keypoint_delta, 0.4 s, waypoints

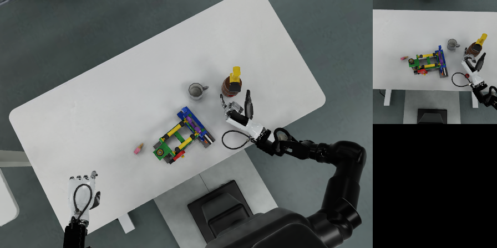R 181 1229 249, -7 14 99, -98 15 -9, 83, tips -69 109 186, -57 204 189, -65 125 143, -84 131 131, -103 137 120. L -291 1139 -76, 32 93 21, -14 -18 97, 52, tips 38 104 195, 40 186 209, 45 124 155, 66 127 146, 87 134 139. Camera 1395, 0 99 11, 100 0 0

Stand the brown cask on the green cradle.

R492546532525565478513536499t500501500i500499500 L500500500500499506501501495t500500500i500499500
